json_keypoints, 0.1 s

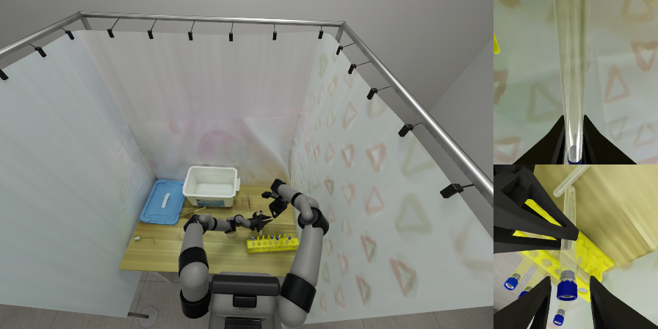R 418 -159 204, -26 6 -96, 72 -66 -24, 33. L 415 -132 151, 34 -93 -15, 94 32 15, 14. Camera -88 6 1235, 64 1 -77, 5 -100 2
{"right": {"points": [449.8, -166.8, 319.2, 399.0, -141.9, 210.1, 437.1, -176.8, 197.4]}, "left": {"points": [374.9, -20.9, 168.9, 431.5, -127.1, 153.7, 399.5, -137.9, 148.5]}}

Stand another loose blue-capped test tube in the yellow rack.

{"right": {"points": [447.7, -164.1, 314.8, 397.4, -138.9, 205.5, 435.9, -174.0, 192.8]}, "left": {"points": [374.9, -21.0, 169.0, 428.7, -128.1, 153.4, 402.3, -137.0, 149.0]}}
